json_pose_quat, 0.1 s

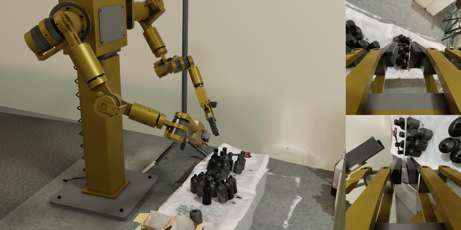R 498 -40 212, 3 79 -61, -2 -61 -79, 10. L 533 15 247, 47 -44 -76, 0 -87 50, 26. Camera 926 -1684 966, -31 89 -34, 94 34 0
{"right": {"position": [0.498, -0.040, 0.212], "rotation": [0.443, -0.896, 0.018, -0.009], "gripper": 0.010}, "left": {"position": [0.533, 0.015, 0.247], "rotation": [0.251, 0.937, 0.064, 0.235], "gripper": 0.026}}

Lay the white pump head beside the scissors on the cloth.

{"right": {"position": [0.497, -0.025, 0.216], "rotation": [0.459, -0.889, 0.006, -0.003], "gripper": 0.000}, "left": {"gripper": 0.027}}
